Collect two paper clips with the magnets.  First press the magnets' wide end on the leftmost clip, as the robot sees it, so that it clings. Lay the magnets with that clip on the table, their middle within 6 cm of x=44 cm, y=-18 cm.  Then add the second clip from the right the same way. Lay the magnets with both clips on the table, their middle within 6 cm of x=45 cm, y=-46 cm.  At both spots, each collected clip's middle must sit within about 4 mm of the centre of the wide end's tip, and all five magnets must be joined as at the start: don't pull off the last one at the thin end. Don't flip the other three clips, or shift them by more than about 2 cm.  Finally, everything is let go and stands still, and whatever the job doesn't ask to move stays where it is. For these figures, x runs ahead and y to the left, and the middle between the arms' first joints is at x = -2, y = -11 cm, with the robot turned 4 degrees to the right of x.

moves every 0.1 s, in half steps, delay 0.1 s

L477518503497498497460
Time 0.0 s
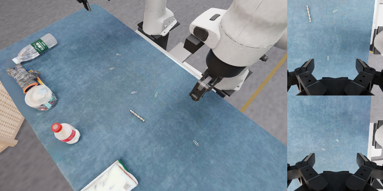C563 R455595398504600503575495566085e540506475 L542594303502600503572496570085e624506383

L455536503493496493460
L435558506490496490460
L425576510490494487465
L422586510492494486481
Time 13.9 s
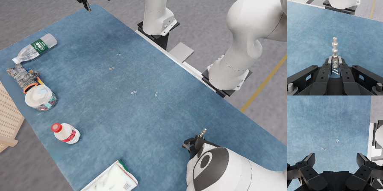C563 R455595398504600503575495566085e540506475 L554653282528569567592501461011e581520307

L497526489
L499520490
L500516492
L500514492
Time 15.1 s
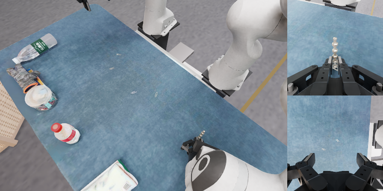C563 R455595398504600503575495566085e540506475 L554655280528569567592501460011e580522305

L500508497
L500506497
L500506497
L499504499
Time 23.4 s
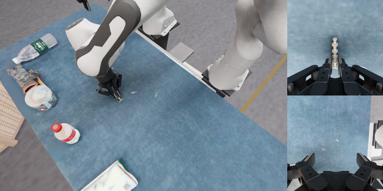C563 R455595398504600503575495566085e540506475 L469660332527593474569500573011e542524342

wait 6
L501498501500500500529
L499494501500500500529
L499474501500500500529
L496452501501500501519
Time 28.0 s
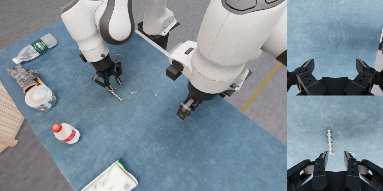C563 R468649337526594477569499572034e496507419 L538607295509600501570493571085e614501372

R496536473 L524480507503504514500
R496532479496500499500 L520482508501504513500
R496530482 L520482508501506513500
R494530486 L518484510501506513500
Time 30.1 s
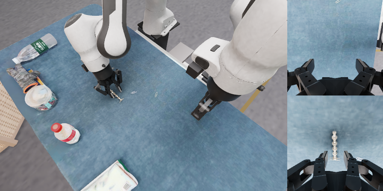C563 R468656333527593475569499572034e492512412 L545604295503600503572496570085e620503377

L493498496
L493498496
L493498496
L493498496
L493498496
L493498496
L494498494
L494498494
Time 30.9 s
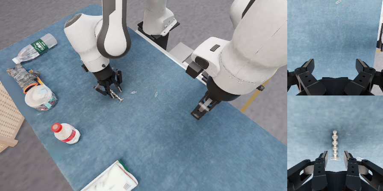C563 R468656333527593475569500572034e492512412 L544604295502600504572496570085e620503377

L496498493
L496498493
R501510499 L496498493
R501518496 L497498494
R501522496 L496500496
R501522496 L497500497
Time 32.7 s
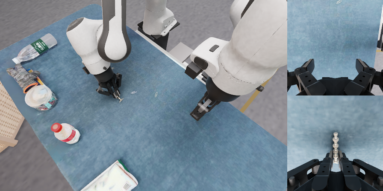C563 R468660332527593474569500572011e490514410 L544604294503600503572496570085e619503376

hold
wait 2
R500486503508502506490
R500470506517502514490
R494448523528504525490
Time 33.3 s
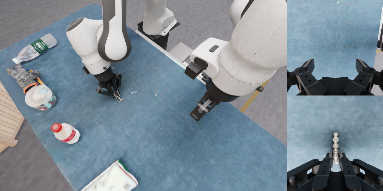C563 R468659332525594476569500573011e492513410 L544604294503600503572496570085e619503376

R493428541535506533490
R492418562537508534490
R496418583538510533490
R493430600540510534490
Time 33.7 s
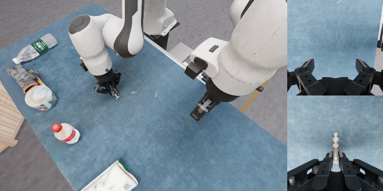C563 R465652335508599494570499572011e498510413 L544604294503600503572496570085e619503376

R489440607540512534490
R487454609538512535490
R486462605538512535490
R484468603540510537490
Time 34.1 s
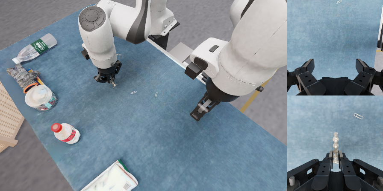C563 R462647348491599514573497569011e503506418 L544604294503600503572496570085e619503376

R482472600540510537490
R482476598538510538490
R479480595538510541490
R477484588537510540490
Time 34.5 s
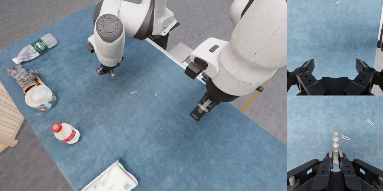C563 R460646361476591534575495566011e505506419 L544604294503600503572496570085e619503376

R477490579531508537490
R476496566527506533490
R476504555524506530490
R476504547520506528490
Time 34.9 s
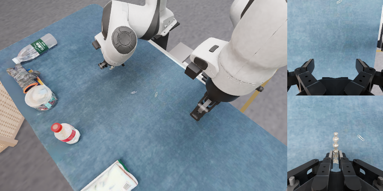C563 R459646370466581547577495563011e506506417 L544604294503600503572496570085e619503376

R477504537517504525490
R477500528514504523490
R477496523511502523490
R476496516510502521490
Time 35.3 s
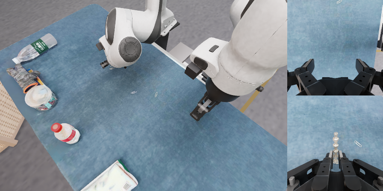C563 R459649375463576553578495562011e506508414 L544604294503600503572496570085e619503376

R477496511510502521490
R477498508508502520490
R477494506507502518490
R477490506506500517490
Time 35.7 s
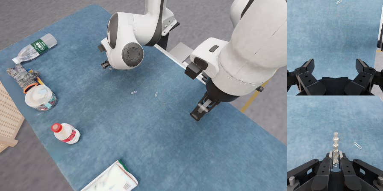C563 R459650376461573556579495561011e507510411 L544604294503600503572496570085e619503376

R479486504504500516490
R479482504503500517490
R479482504501500516490
R479482504501500516490
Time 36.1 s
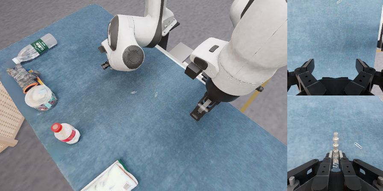C563 R458651376460573556579496561011e507510410 L544604294503600503572496570085e619503376

R479482504503502514490
R479482504503502514490
R480482506503502514490
R480484506503502514490
R480484506503500514490
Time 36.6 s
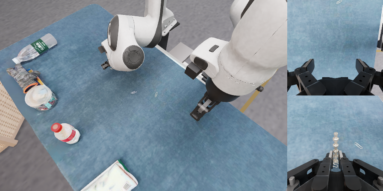C563 R458651376460572556579496561011e507510410 L544604294502600503572496570085e619503376

R480484506503500514490
R480484506503500514490
R480484506503500514490
R480484506503500514490
R484486504501502513490
R490490501500502508490
R496494499
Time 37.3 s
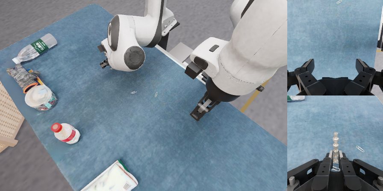C563 R456649377457570557579499561011e507510410 L544604294502600503572496570085e619503376

R497496500
hold
hold
hold
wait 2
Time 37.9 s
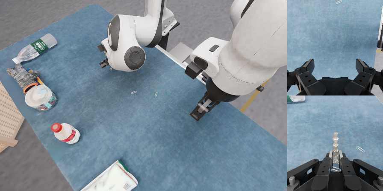C563 R456649376456569557579500561011e507510410 L544604294502600503572496570085e619503376

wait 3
R503510497
R503518494
R504524493
R504528490
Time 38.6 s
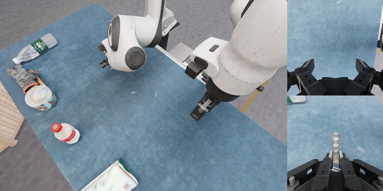C563 R456649377456569558580500561011e508511409 L544604294503600503572496570085e619503376

R506530489
R507532487
R507528487
R507526487
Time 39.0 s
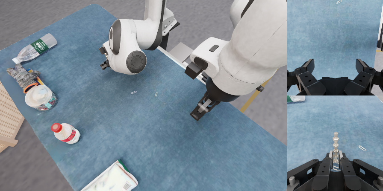C563 R456652376455568558579501561011e508512407 L544604294503600504572496570085e619503376

R510526487
R508522489
R510518490
R508516492
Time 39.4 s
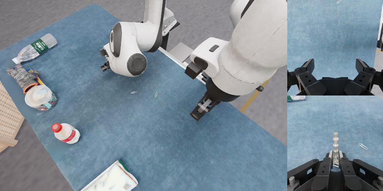C563 R456653375455568558579501561011e508513405 L544604294503600504572496570085e619503376

R508514492
R510514493
R510514493
R510514493
R510514493
R510514493
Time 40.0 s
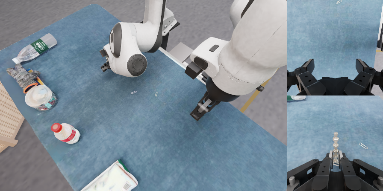C563 R456653375455568558579501561011e508513405 L544604295503600503572496570085e619503377

R508512494
R506508497
R503506500
R503506500
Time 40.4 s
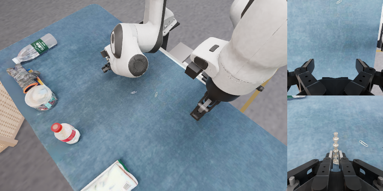C563 R457654374455568557579501562011e508514404 L544604295503600503572496570085e619503377

R503506500
R503506500
R503506500
R503506500
R503504500
R504504501
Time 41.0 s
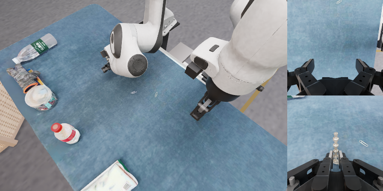C563 R457654374455569557579501561011e507513405 L544604295503600503572496570085e619503377

R504504501
R504504501
R500496503492498489490
R497488506484498482490
R489472508472496472490
R484456516463494463490
R472438523458492460490
R460422531459490462490
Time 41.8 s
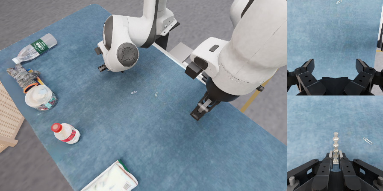C563 R453653372465582546579499562011e504509413 L544604295503600503572496570085e619503377

R449422534459490462490
R445430533459490462490
R439450530459490462490
R435466525459488465490
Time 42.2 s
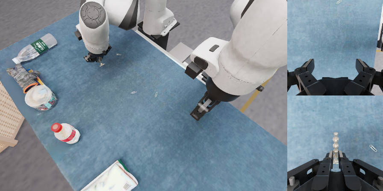C563 R442644375482595526577497564011e500503427 L544604295503600503572496570085e619503377

R432484523460488466490
R431496518460488466490
R431510516462488467490
R424522511463486469490
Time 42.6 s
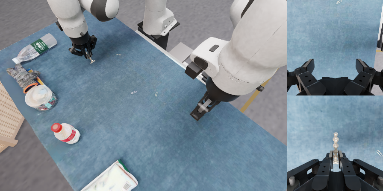C563 R431643377501600503575498566011e496503431 L544604295503600503572496570085e619503377

R422542507465486470490
R425558501467486470490
R443568497469486469490
R458572492470486470490
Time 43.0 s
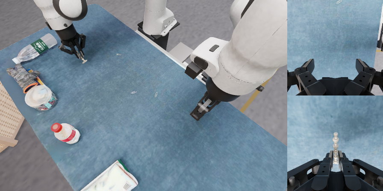C563 R419649380515597484573500568011e487508426 L544604295503600503572496570085e619503377

R475560489477486477490
R487546487483488483490
R497528483489490489490
R506512480492492494490
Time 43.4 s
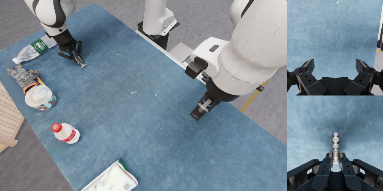C563 R415660381525594476571499570011e477514420 L544604295503600503572496570085e619503377

R507500482493492496490
R510502487494492497490
R511502492496492499490
R508502494496492499490
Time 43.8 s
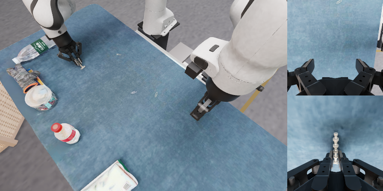C563 R415660379525593475571499570011e476516420 L544604295503600503572496570085e619503377

R510498496496492499527
R510494496497492497527
R510484496497492497527
R508470494496492499516
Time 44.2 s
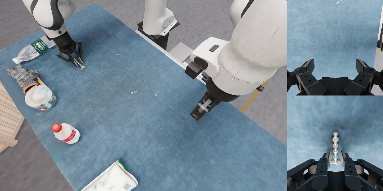C563 R415660379526593475571499570035e476515420 L544604295503600503572496570085e619503377

R508434494496492499540
R510400496497492497540
R511380500497494497540
R514372503497496497533
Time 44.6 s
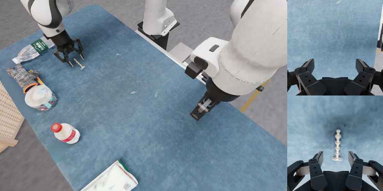C563 R414654378526593475570500571066e478514422 L544604294502600503572496570085e619503377

R518400507499496499519
R524434510499494499506
R530464513501494499500
R531482514503494497500
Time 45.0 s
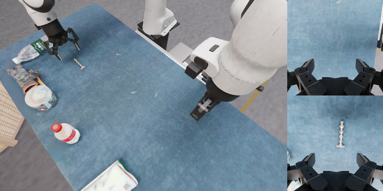C563 R412643377525593472571502571085e482509427 L544604294502600503572496570085e619503377

R530486516504494496500
R527484513503494497500
R524482513503494497500
R523482511503494497500
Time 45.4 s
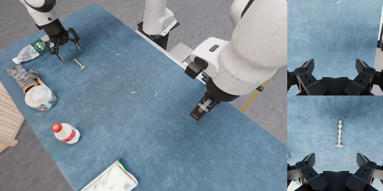C563 R413643377526593472571502571085e482509427 L544604294502600503572496570085e619503377

R523482511503494497500
R523482511503494497500
R523482511503494497500
R523482511503494497500
R520482508
R517482506
R511486503
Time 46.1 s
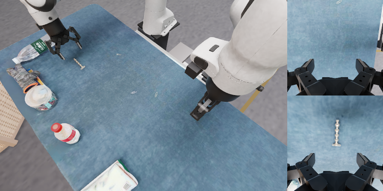C563 R415642378528593474569500572085e483509427 L544604294502600503572496570085e619503377

R506492503
R503496503
hold
hold
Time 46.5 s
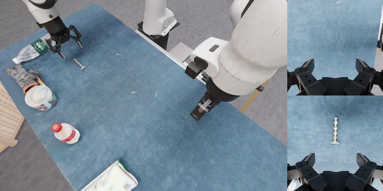C563 R416641378528593474569500573085e484508428 L544604294502600503572496570085e619503377

hold
hold
hold
hold
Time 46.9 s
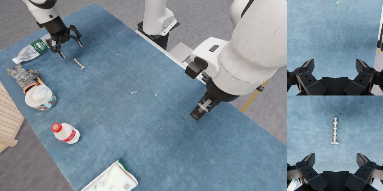C563 R416641378528593474569500573085e484508428 L544604294502600503572496570085e619503377

hold
hold
hold
hold
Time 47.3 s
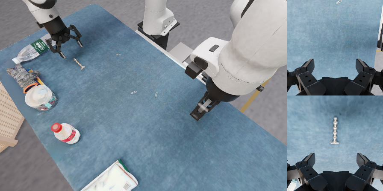C563 R416641378528593474569500573085e484508428 L544604294502600503572496570085e619503377

hold
hold
hold
hold
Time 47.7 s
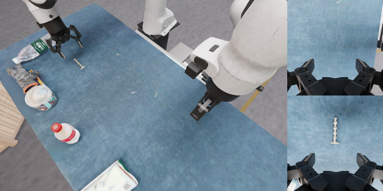C563 R416641378528593474569500573085e484508428 L544604294502600503572496570085e619503377

done
